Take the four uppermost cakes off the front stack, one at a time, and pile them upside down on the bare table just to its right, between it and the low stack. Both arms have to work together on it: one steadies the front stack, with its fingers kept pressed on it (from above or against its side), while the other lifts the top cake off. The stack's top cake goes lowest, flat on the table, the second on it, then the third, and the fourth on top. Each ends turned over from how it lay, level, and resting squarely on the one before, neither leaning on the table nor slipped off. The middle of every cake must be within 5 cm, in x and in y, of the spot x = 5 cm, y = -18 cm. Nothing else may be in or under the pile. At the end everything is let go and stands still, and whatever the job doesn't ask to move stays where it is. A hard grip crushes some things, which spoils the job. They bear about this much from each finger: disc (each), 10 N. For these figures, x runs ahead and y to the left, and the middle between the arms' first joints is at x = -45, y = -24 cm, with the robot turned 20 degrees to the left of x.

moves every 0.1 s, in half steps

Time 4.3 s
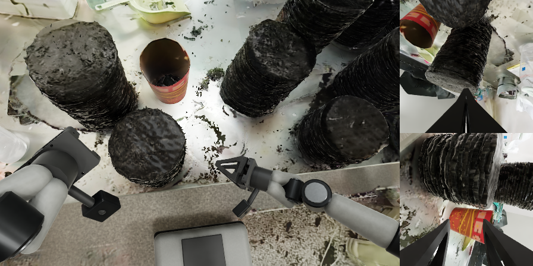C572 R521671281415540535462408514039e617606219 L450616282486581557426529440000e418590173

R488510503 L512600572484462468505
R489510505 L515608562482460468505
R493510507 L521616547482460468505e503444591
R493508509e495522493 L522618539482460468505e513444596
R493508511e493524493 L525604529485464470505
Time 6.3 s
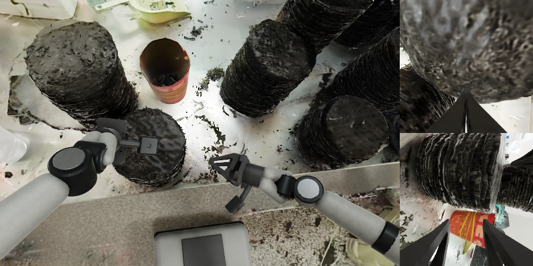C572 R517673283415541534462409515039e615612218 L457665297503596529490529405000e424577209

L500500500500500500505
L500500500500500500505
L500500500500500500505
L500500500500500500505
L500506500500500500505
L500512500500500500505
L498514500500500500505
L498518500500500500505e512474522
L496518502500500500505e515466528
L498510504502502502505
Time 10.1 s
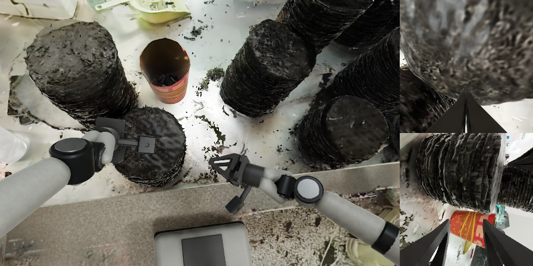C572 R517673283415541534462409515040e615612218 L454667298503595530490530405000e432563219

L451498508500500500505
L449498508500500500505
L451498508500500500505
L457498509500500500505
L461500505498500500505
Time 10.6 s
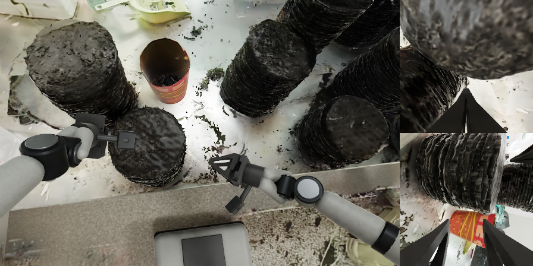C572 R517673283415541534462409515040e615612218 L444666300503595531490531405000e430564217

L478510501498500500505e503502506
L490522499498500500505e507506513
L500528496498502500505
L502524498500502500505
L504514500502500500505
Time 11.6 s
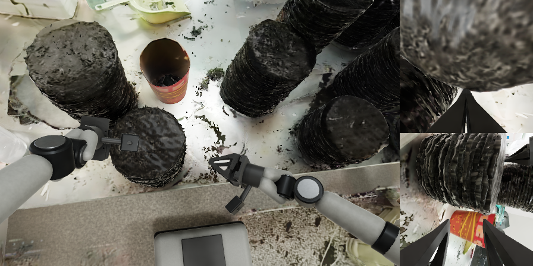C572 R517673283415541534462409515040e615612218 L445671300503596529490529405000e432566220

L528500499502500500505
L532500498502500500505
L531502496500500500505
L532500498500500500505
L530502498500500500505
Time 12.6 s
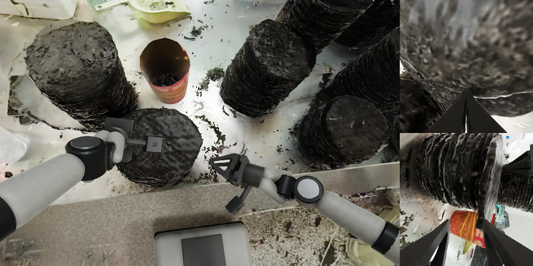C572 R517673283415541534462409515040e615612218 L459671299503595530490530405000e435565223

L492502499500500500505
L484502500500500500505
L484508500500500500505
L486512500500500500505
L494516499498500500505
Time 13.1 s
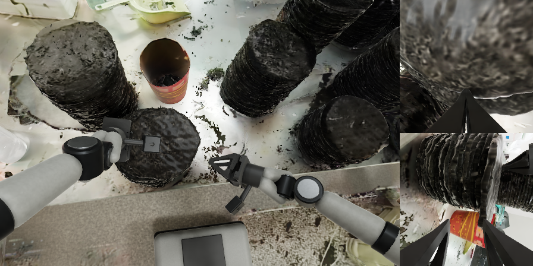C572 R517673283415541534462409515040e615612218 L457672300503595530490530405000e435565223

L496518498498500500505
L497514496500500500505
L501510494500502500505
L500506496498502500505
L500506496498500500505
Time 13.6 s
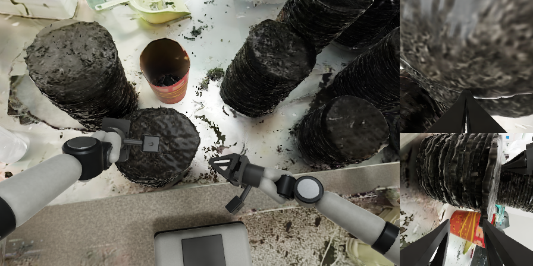C572 R517673283415541534462409515040e615612218 L457673300503595531490531405000e435566224

L501508494498500500505
L501506494498500500505
L498506496498500500505
L500506496498500500505
L500504498500500500505
L500504498500500500505
L500504496498500500505
L500500496498500500505
L500496498500500500505
L500494498500500500505
L500490498500500500505
L500486500500500500505
L502484500500500500505
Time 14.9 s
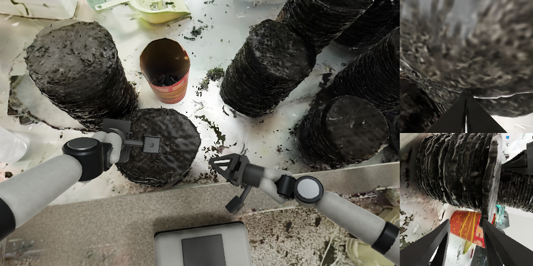C572 R517673283415541534462409515040e615612218 L457673299503595530490530405000e435566223

L512486501500500500505
L520490502500500500505
L526490503500500500505
L532490504502500500505
L520494502500498502505
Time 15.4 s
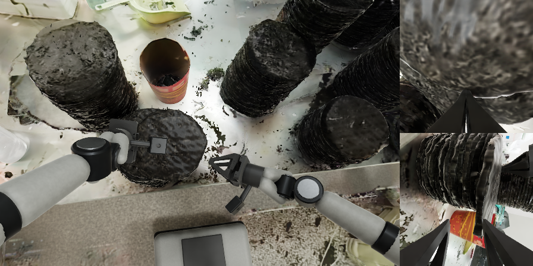C572 R517673283415541534462409515040e615612218 L462672299503596529489530405000e436565224

L508494503500498502505
L491494505502498500505
L483492506502500500505
L485496508502500500505
L489498509504500500505
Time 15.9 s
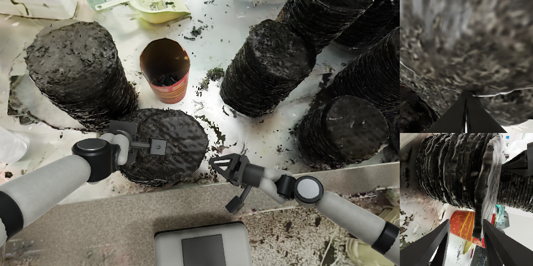C572 R517673283415541534462409515040e615612218 L461673298503596529489529405000e436566224

L495500511504500500505
L497504510502500500505
L497500510502498500505
L497496506502498500505
L500496504502500500505
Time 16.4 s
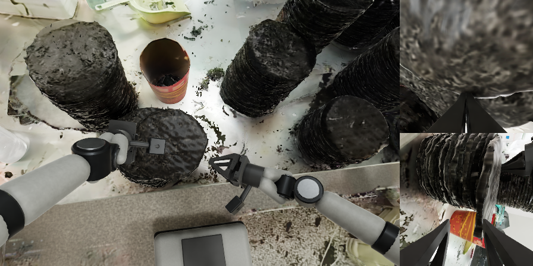C572 R517673283415541534462409515040e614613218 L460674299503596529490529405000e436567225

L499496506502500500505
L497496506502500500505
L499496506502500500505
L500496504502500500505
L500496504502500500505
L500496504502500500505
L500496504502500500505
L500498502502500500505
R478498512501500506500 L500498502500500500505
R455498525504500515500 L500498502500500500505
R438496533508498521500 L500500500500500500505
R432494532507498523500 L498498500500500500505
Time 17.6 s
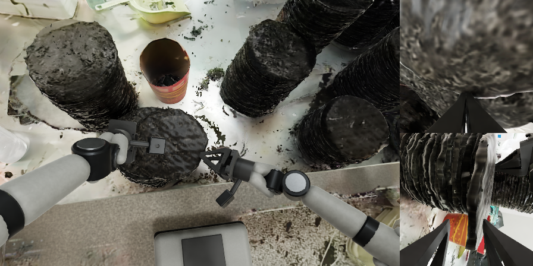C572 R509673289412533535470406512040e608619220 L460674299503595530490530405000e436567225

R440492527508500519500 L500500500500500500505
R451488522506500517500e452548498 L500500500500500500505
R471480511503498510494e475532491 L500500500500500500505
R484478502500500504494 L500500500500500500505
R491472495500498500488 L500500500500500500505
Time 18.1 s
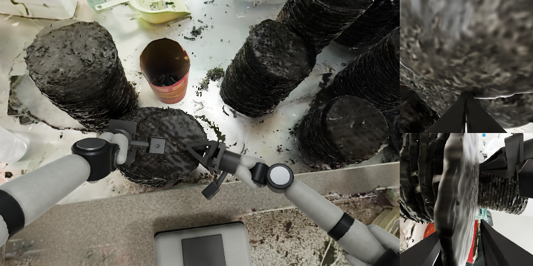C572 R500669293409523536478403508031e600627221 L460674299503595530490530405000e436567225

R496466500500500502492 L500500500500500500505
R498468502498500500487 L500500500500500500505
R498472502498500500492e507502493 L500500500500500500505
R499480506500502500487e503504492 L500500500500500500505
R500492504500502502492 L500500500500500500505
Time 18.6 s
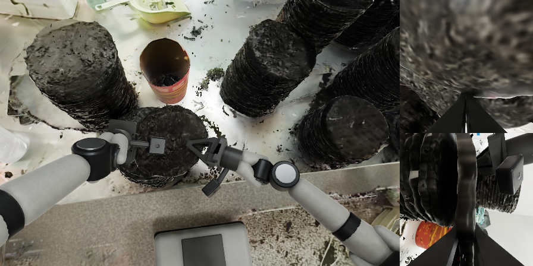C572 R500662294410523536478403508009e602626220 L460674299503595530490530405000e436567225

R497504494 L500500500500500500505
R497502494 L500500500500500500505
R498502496 L500500500500500500505
R497502496 L500500500500500500505
R498500496 L500500500500500500505
L500500500500500500505
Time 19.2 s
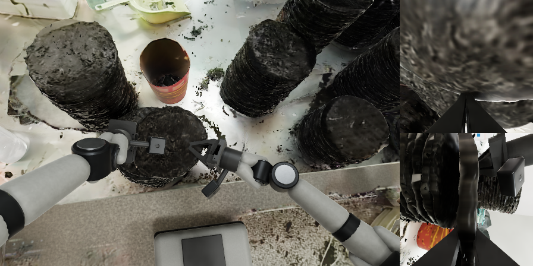C572 R500663293410523536479403508007e602626220 L460674299503595530490530405000e436567225

L500500500500500500505
L500500500500500500505
R521490494 L500500500500500500505
R541482491 L500500500500500500505
R584468486500504498500 L500500500500500500505
R615456483500508500500 L500500500500500500505
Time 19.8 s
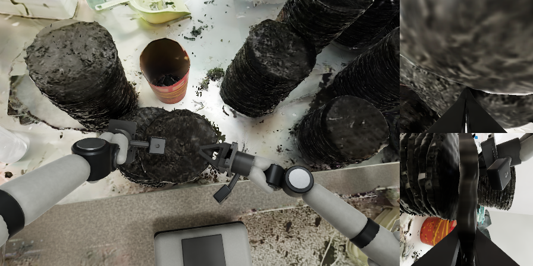C572 R509658289409522536480403510007e611620216 L460674299503595530490530405000e436567225

R637468484494516501500 L500500500500500500505
R638488478484522502500e581416449 L500500500500500500505
R616504474465530510500e562424453 L500500500500500500505
R594508473451534518500 L500500500500500500505
R571504476447534524500 L500500500500500500505
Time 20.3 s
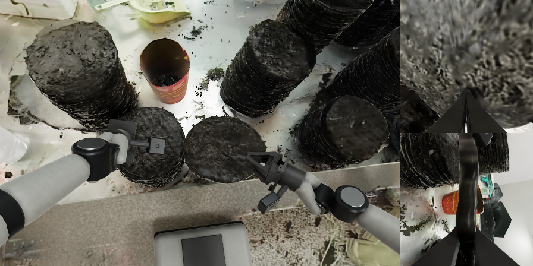C572 R537654285417525550497408540007e627601207 L460674299503595530490530405000e436567225

R558500483447534526500 L500500500500500500505
R548500488448534528500 L500500500500500500505
R542500489452534531500 L500500500500500500505
R533498494454534533500 L500500500500500500505
R525494495454534535500 L500500500500500500505
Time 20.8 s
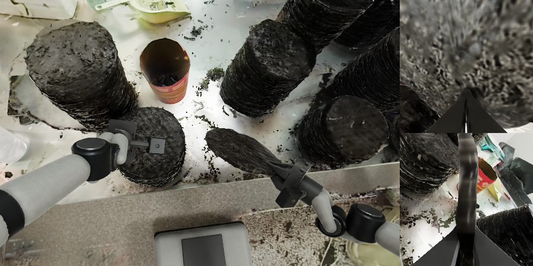C572 R548656281428530562537441571007e630589206 L460674299503595530490530405000e436567225

R512492497457534539500 L500500500500500500505
R508490503459534539500 L500500500500500500505
R501494510461534542500 L500498500500500500505
R494496513462532546500 L500496500500500500505
R494506515464532548500 L500494500500500500505
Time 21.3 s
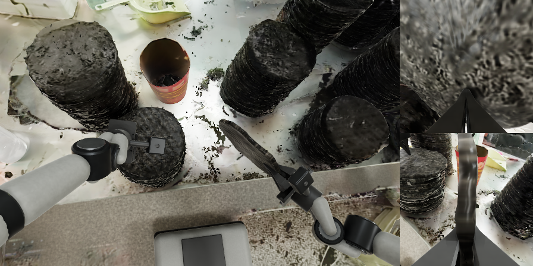C572 R549657282437531572573490568007e630589206 L460674299503595530490530405000e436567225

R494514515466532548500 L500492500500500500505
R496524516466532548500 L500492500500500500505
R494530513464532550500e486542502 L500492500500500500505
R492534513466532552500e484544502 L500490500500500500505
R491530521470530553500 L500488500500500500505
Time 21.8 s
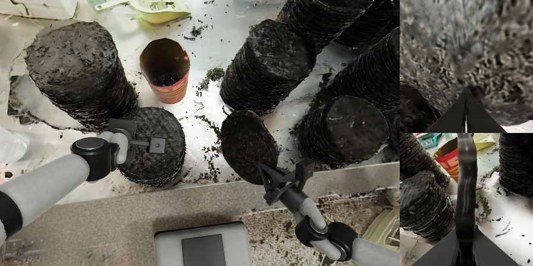C572 R548666283447532578582544538007e627600205 L461672299503595531489531405000e436566224

R492522531476532553500 L498482500500498500505
R493532523474534553500 L498478498498498500505
R492542515473534555500 L480482498498498500505
R492540517477534556500 L462490497498498500505
R492546519479536556500 L446498494498500500505
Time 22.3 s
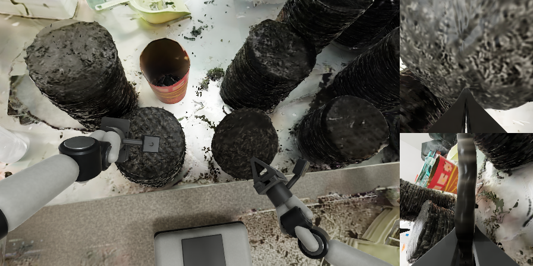C572 R546675288457528586556583501007e621615201 L456670298503595530490530405000e434564222

R488552519481536556500 L444498497500500500505
R486570514483536558500 L439494501502498500505
R486586514485536557500 L441494501502500500505
R489594509489528541500 L448494500500500500505
R486590502493518527500 L454494501500500500505
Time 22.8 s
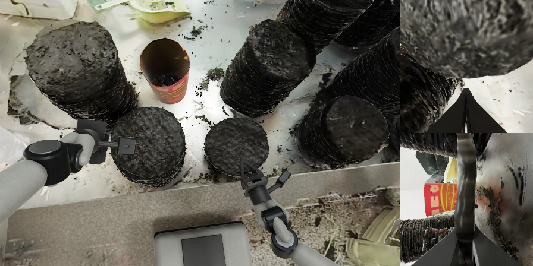C572 R544694290469525592516596479007e608633194 L443670298503595530490530405000e431564218

R493562505496510516500 L475494503500500500505
R499540510499506508500 L490496501500500500505
R501512512 L500496500500500498505
R505500511 L502496500500500498505
R505492511 L500496502500500500505
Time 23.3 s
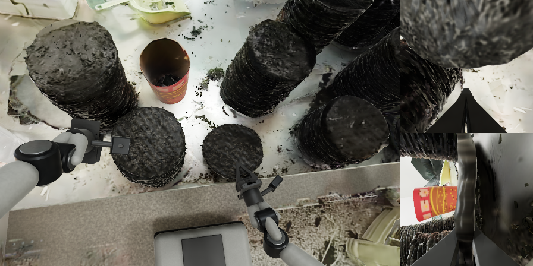C572 R542705289471526592508596475007e601638193 L440670298503595530490530405000e430564217

R505492511 L502498502500500500505
R505492509 L502498500498500500505
R507492509 L500498500498500500505
R503494506 L498498502500500500505
R502496504 L500498502500500500505
L500500500500500500505
L500500500500500500505
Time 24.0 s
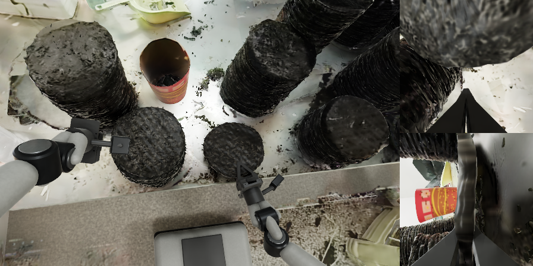C572 R543704290472526593508597476007e602638193 L440669298503595530490530405000e430564217

R500498502502500500517 L503500510500500500505
R500498502502500500517 L504498519500500500505
R500508502484500496519 L505500523500500500505
R500516502471500490510 L508510515498500500505
R499512506463500488513 L505522507498500500505
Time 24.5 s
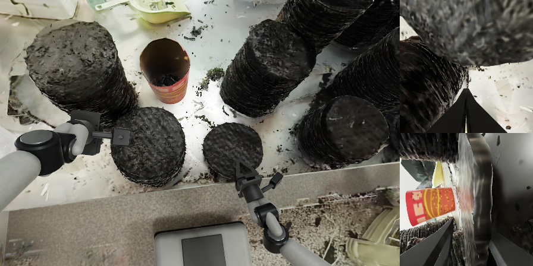C572 R543706291473537589511593464033e602638195 L440668303502595531490531406000e431566219

R502514502463500488509 L506528499498500498505
R503516494465500490505e502494520 L505530495498500498505
R505516489469502490500e502494516 L504526497498500498505
R507510475483502494500 L506516501500500500505
R512502467494502497500 L508510501500500500505
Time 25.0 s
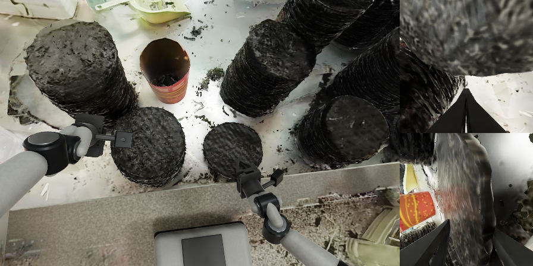C572 R543707290476557578517582445039e604635199 L440674302503596529490529405000e432569221

R514504453 L520506500502500500505
R517512442 L528504499502500498505
R512482447504484486500 L534502498502500500505
R509454457513468475500 L535504496500500500505
R511436471521456462500 L535504496500500500505
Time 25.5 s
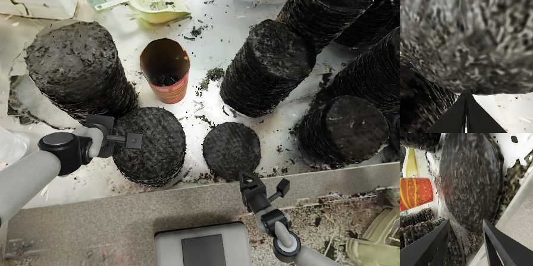C572 R545701279471556578533582454039e612628197 L447674302503596529489529405000e433568222

R516432484526450455500e557412547 L532502498502498500505
R511438493528448453500e544414554 L532502498502500500505
R511442505530450451500 L535502496500500500505
R512444518532452451500 L533502496500500500505
R505448509530452453500 L535504496500500500505
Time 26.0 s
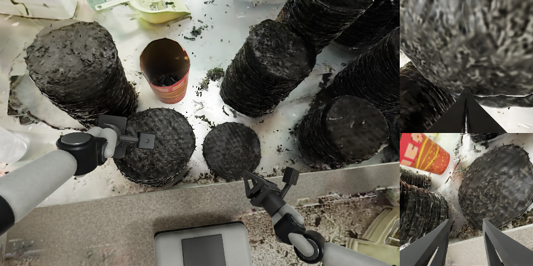C572 R546686278457550575575566498039e621611206 L455673302503596529490530405000e435568224

R504456502530452453500 L532504498502500500505
R503456506533454456500 L535504496502500500505
R503462510535454456500 L521506492500498500505
R501468506535454456500 L509506495500498500505
R501474506537454456500 L492506497500498502505
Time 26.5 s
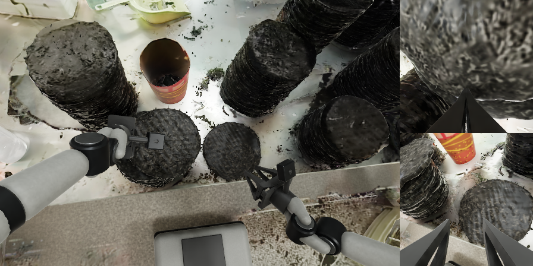C572 R545676280445547569584527548039e624600210 L460673302503595530490530405000e437567225

R502480504537456456500 L484506498500500502505
R500490504539454458500 L486510498500500500505
R498498500539454460500 L488516499500500500505
R494504499539454460500 L494518497500500500505
R488502501541454463500 L497522496500500502505
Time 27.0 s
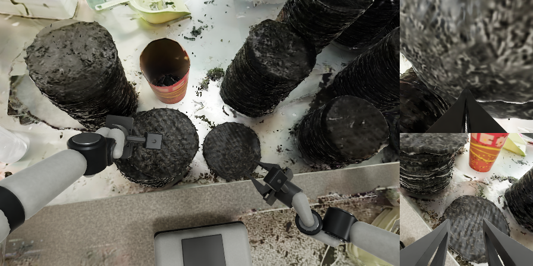C572 R544674281436545562562482577039e624595212 L458674302504595530490530405000e436568225

R479502504543454463500 L497516496500500500505
R471502505544454465500 L498512496500500500505
R461500505546456467500 L499512494498500500505
R459502507546456469500 L499512494498500500505
R452500510548454471500e487534509 L499512492498500500505
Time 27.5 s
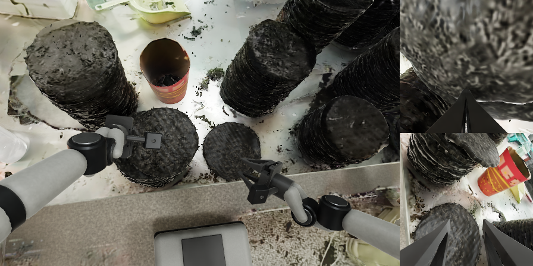C572 R536674283426543551512433574039e622599216 L458675303504595531490531405000e436569226

R448500510550454472500e485538508 L499510494500500502505
R444502510549456474500 L499510492498500502505
R436510496545452475500 L499508494498500500505
R437504505547454477500 L499508494498500500505
R438494511549456480500 L499508494498498502505
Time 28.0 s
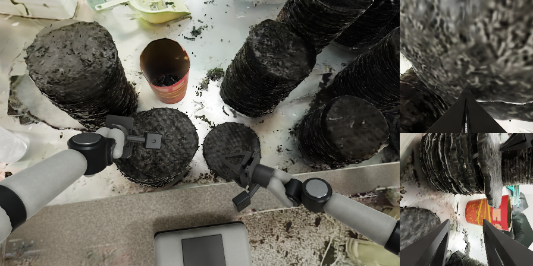C572 R523675285418543538470411535039e616606221 L458675303504595531490531405000e437569226

R450494510538466486500e474532513 L499510494498498502505
R465496508525478493500e481530506 L499508494498500500505
R484504500510490497500 L499508494498500500505
R492514481500494498500 L499508494498498500505
R498510486 L499508494498498500505
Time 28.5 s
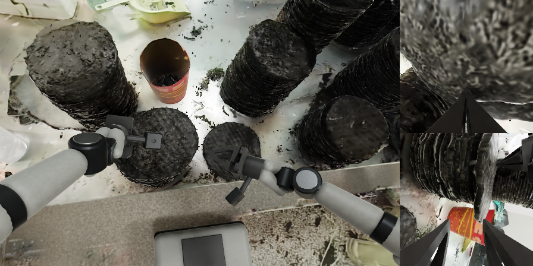C572 R517673289415540535462409515039e613610223 L458675303503595531489531405000e437569226

R499508488 L499508494500500500505
R499508490 L499508494500500500505
R499508490 L499508492498498500505
R499506492 L499508492498500500505
R499504494 L499508492498500500505
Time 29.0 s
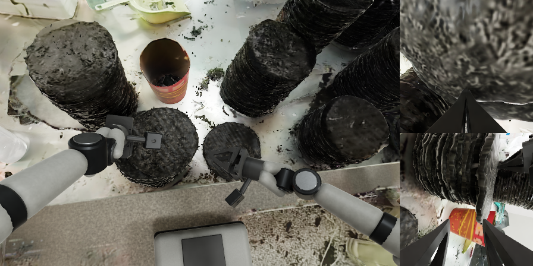C572 R517673288415541534462409515039e613610223 L458675303503595531489531406000e437569226

L501508492498500500505
L499508492498498500505
L499508492498500500505
L499508492498500500505
L501504492498500500505
L499500492498500500505
L501498492498500500505
L501494494498500500505
L500492496498500500505
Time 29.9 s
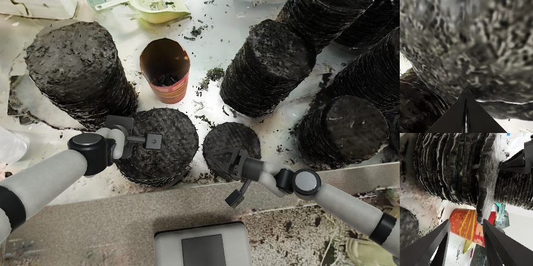C572 R517674287415541534462409515039e613610223 L458675302503595531489531406000e436568225

L498490496498500502505
L498488498500500502505
L498484498500500500505
L477484507500498500505
L458486515500498500505
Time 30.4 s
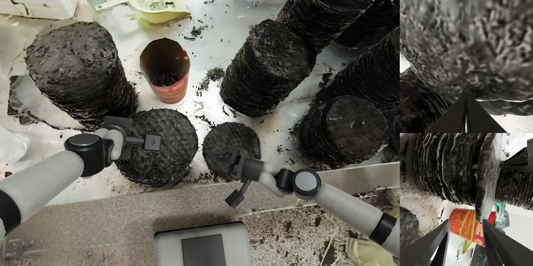C572 R517674287415541534462409515039e613610223 L456674302504595529490530405000e436568225

L456494515500498502505
L467502510502500502505
L489506507502502500505
L496510502500500500505
L512506501500500500505
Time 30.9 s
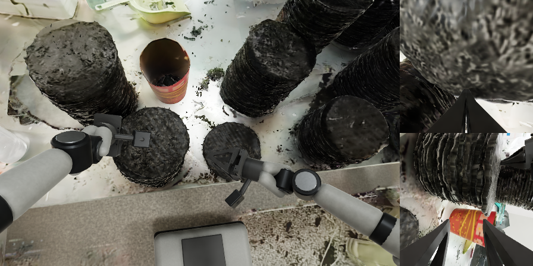C572 R517674287415541534462409515039e613610223 L451675303503595530490530405000e435569224

L524500501500500500505
L532500500500500500505
L539500497500502498505
L539502495500500498505
L537502494500500500505
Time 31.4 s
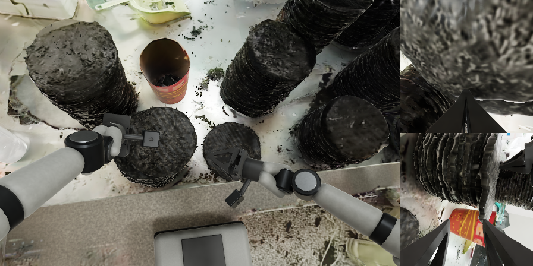C572 R517674287415541534462409515039e613610223 L457674303502595530490530405000e437569226

L527502497500502500505
L513502495500500500505
L498502498500500498505
L488500499500500498505
L486506500500500500505
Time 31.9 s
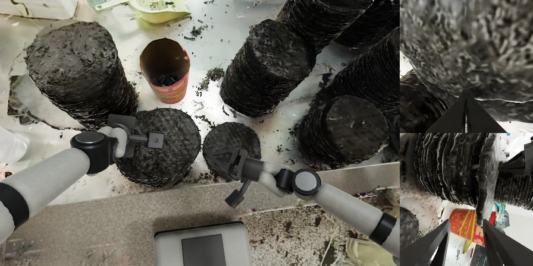C572 R517674287415541534462409515039e613610223 L459675303503595530489530405000e437569226

L488510501500498500505
L492514499500498500505
L494516497498500500505
L494514497498500502505
L497512494498500502505
